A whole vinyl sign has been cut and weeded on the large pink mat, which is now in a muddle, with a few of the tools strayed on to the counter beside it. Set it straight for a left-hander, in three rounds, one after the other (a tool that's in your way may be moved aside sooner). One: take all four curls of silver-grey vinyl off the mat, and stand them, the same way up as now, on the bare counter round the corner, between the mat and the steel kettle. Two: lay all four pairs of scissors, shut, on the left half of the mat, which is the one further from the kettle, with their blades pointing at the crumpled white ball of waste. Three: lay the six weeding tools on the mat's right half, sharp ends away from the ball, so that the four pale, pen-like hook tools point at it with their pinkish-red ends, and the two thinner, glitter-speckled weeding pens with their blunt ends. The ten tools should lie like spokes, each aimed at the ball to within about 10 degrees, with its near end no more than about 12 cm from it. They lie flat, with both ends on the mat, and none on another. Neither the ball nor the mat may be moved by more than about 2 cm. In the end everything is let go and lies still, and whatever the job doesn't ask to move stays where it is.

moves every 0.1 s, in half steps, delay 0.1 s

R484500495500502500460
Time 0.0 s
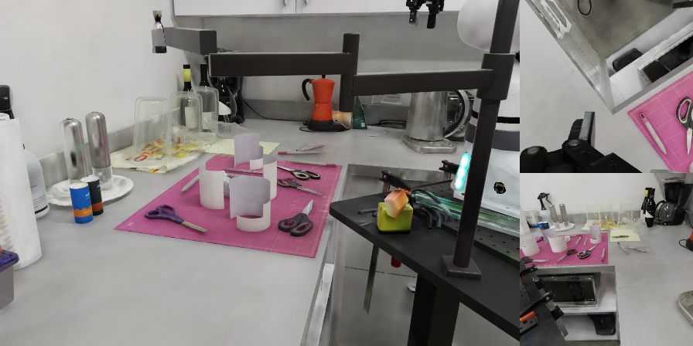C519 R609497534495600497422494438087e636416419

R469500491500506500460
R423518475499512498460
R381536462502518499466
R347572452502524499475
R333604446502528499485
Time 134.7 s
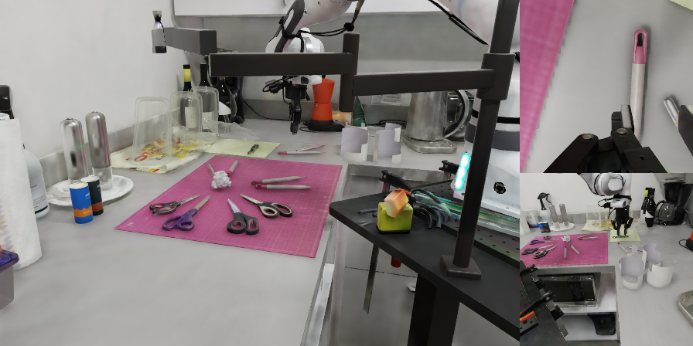C519 R533582601499600500495500600039e568462501

R503504501499506498500
hold
hold
hold
hold
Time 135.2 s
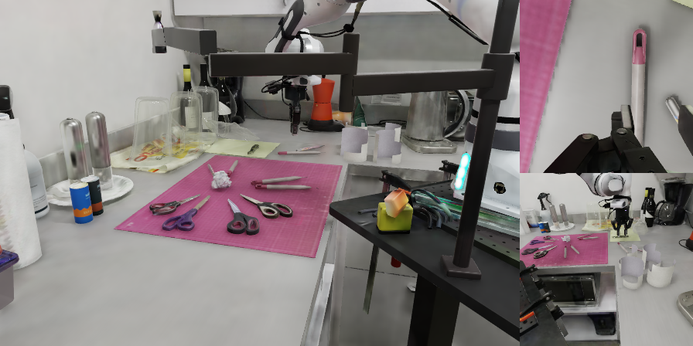C519 R533582601500600500498500600039e567463501

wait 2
R506516499
R512532497
R515554495
R514564497
R510564502
R502546504504500505500
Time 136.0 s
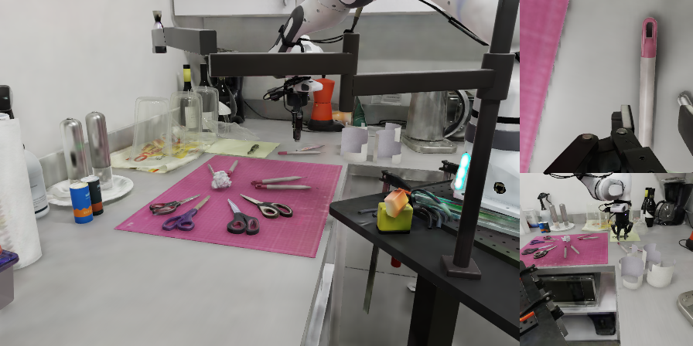C519 R536590599503600498498502600039e567466502

R494538505505500506500
R488530508504500507500
R487528506504500507500
R488526508504500507500
R488526508504500507500
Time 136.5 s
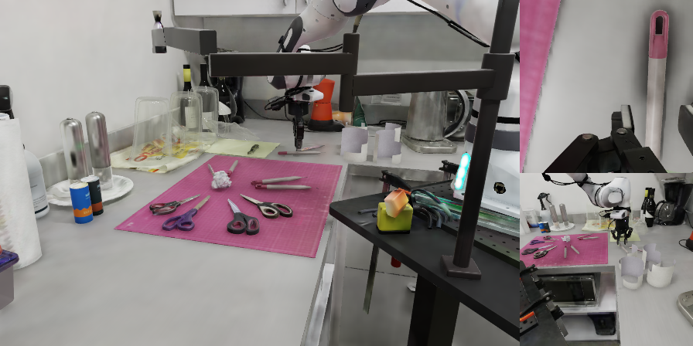C519 R537596599504600499498501600039e566470503

R488520508502500508500
R488520508502500508500
R488520508502500508500
R488522508504500507500
R488516508504500507500
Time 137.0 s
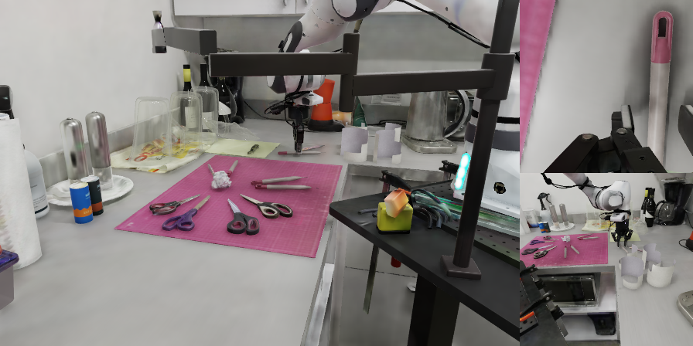C519 R537599599503600499498501600039e566472504

R487512506504500507500
R487508506504500507500
R487504506504500507500
R489504505502500508500
R489504505502500508500
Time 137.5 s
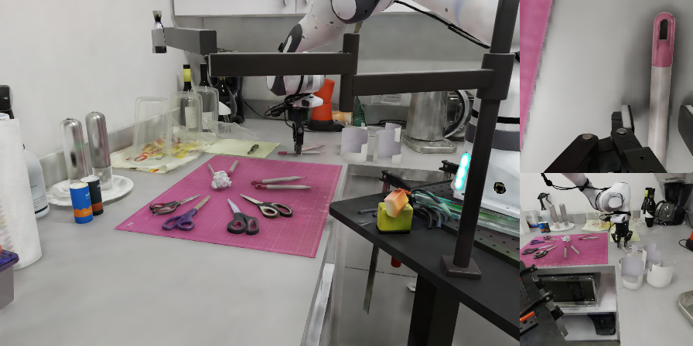C519 R537600600503600499498501600039e566473504

R493502504501498506500
R497502504
hold
hold
hold
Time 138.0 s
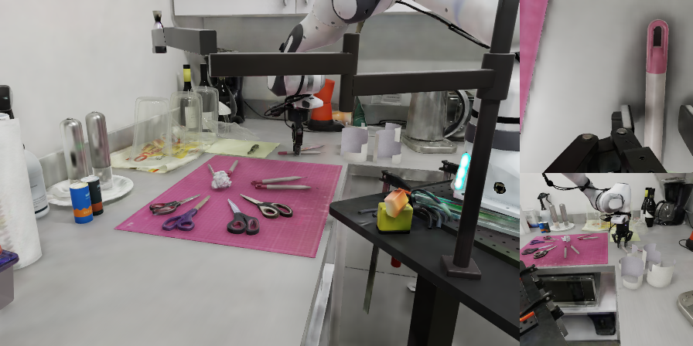C519 R536601600500600500498500600039e567473505

hold
hold
hold
hold
R499498498500502500461
